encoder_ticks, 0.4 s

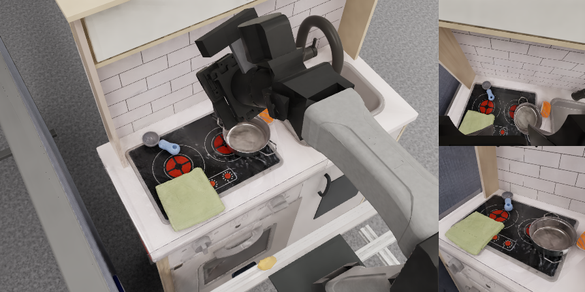R joints -2 72 66 -34 -5 -10, 348 -6 280, 77 6 -64, 15 -99 8, 55. Camera -61 264 893, 47 -28 -83, -51 -86 0
2022,2867,2801,1661,1987,1931,55

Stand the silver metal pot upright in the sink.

1908,2956,2584,1841,1828,1615,32
